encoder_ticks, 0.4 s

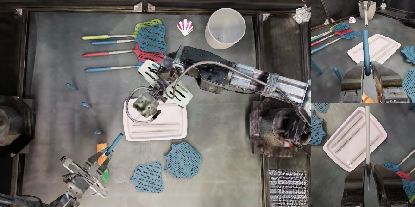R joints -19 12 1 16 72 -72, 90 -39 164, -22 18 -96, 64 76 0, 7. L joints -46 19 33 75 81 -143, -77 105 121, 73 -62 -28, -64 -77 2, 11. Camera 0 -9 854, 10 -4 -99, 1 -100 4
1829,2182,2056,2230,2866,1226,7,1528,2261,2426,2903,2968,424,11

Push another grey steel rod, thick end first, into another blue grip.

1829,2182,2056,2230,2866,1226,0,1558,2277,2420,2930,2964,425,0
